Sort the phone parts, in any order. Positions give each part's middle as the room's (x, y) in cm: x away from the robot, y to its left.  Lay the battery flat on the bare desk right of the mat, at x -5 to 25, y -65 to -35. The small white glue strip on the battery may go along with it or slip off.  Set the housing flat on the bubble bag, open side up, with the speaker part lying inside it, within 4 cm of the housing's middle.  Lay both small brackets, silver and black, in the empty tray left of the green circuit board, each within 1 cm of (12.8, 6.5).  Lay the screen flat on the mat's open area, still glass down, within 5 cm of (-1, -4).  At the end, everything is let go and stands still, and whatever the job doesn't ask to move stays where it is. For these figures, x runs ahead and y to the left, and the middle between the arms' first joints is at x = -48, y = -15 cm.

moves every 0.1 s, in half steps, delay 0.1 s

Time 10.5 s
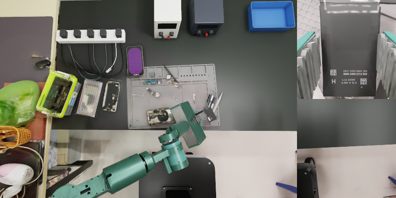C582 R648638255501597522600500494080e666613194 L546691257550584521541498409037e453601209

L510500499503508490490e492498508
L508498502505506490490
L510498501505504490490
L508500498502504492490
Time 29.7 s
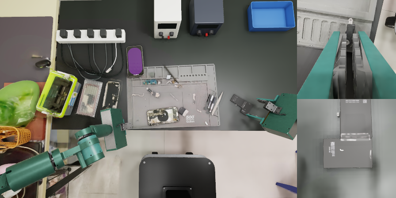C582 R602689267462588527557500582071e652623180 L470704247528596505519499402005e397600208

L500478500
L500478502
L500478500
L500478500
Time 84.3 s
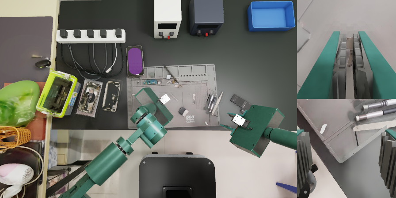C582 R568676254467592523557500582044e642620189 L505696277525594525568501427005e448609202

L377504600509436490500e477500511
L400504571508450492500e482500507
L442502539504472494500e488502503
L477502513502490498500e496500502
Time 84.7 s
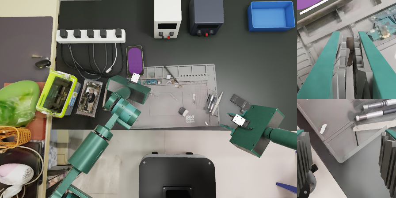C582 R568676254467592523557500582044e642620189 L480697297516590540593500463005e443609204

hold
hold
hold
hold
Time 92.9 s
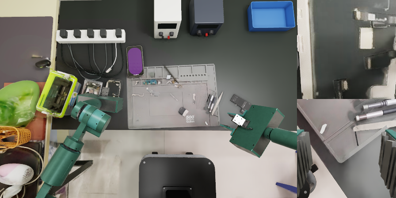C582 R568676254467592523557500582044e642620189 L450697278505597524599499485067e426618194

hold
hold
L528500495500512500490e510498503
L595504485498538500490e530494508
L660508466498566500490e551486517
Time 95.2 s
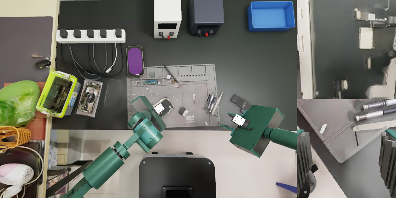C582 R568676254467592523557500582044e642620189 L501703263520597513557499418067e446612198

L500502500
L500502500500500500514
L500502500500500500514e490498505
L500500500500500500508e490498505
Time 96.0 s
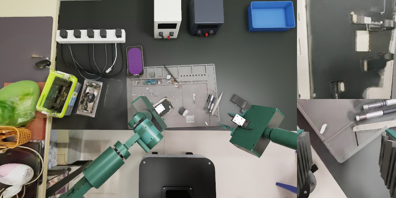C582 R568676254467592523557500582044e642620189 L502703263520597513557499418080e445611199

L500484500
L500482500
L498482500
L500484498
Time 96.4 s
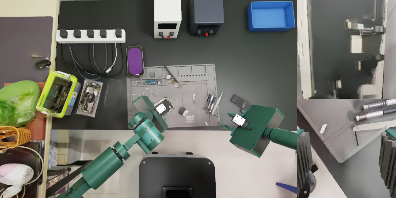C582 R568676254467592523557500582044e642620189 L503700263521597513557499418080e444611199

L500484498
L500490500
hold
hold
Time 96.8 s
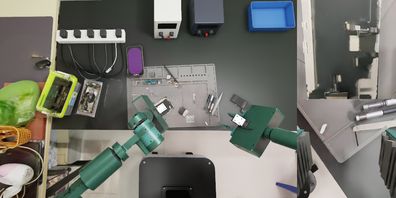C582 R568676254467592523557500582044e642620189 L503697263521597513557499418080e443612200

hold
L498498500502498498500e492504498
L498488500502496498500e486508491
L496474498502490496500e481512487
L492458502506484492500e469520478
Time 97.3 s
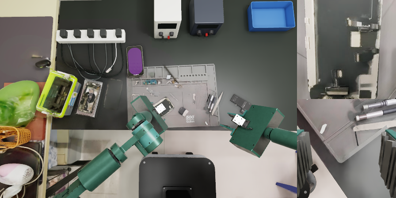C582 R568676254467592523557500582044e642620189 L502695263521597514559499419080e441613198

L482448503510480493500e463524472
L472438505510474493500e460524470
L462430508513470491500e458522470
L451424509515468489500e456522466
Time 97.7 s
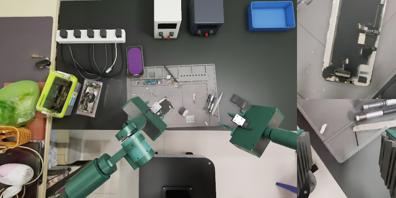C582 R568676254467592523557500582044e642620189 L498682264524594525572500431080e434617193

L446424507513468489500e458520466
L444428507513470491500e462516470
L448436505513474491500e467512472
L456450502510480493500e473510477
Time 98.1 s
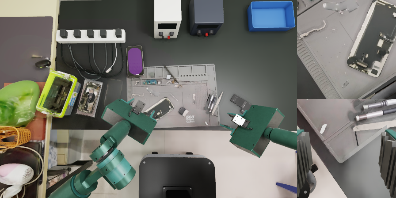C582 R568676254467592523557500582044e642620189 L487666266523589540586500450080e426621187

L472472499506488496500e483506487
L490490499e492502496
L498496500
hold
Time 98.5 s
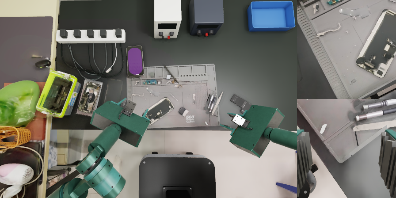C582 R568676254467592523557500582044e642620189 L482661266523587544590499456080e423622184

hold
hold
hold
hold
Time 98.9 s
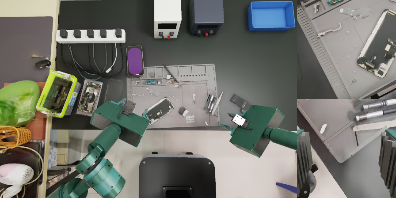C582 R568676254467592523557500582044e642620189 L482661266522587545590499456080e423622184

hold
hold
hold
hold
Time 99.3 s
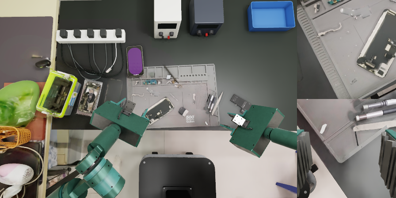C582 R568676254467592523557500582044e642620189 L482661266522587545590499456080e423622184

hold
hold
hold
hold
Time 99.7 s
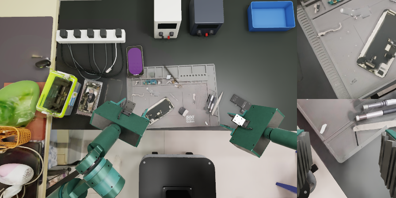C582 R568676254467592523557500582044e642620189 L482661266522587545590499456080e423622184

done
